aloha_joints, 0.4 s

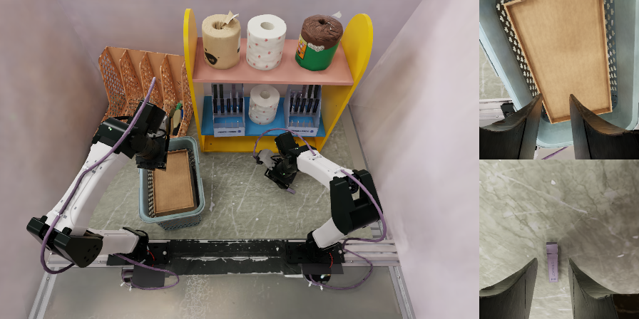R joints 20 90 52 -39 -8 -39, 260 -209 35, 17 21 -96, 86 -51 4, 34. L joints -26 74 87 -81 -7 -19, 214 213 246, 38 -5 -92, -8 -100 2, 30. Camera -178 -8 951, 51 -3 -86, -1 -100 3
[-0.451, 1.293, 1.520, -1.417, -0.114, -0.333, 0.34, 0.349, 1.567, 0.908, -0.688, -0.143, -0.680, 0.38]

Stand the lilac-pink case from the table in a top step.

[-0.451, 1.293, 1.520, -1.417, -0.114, -0.333, 0.34, 0.347, 1.646, 0.924, -0.681, -0.146, -0.690, 0.38]
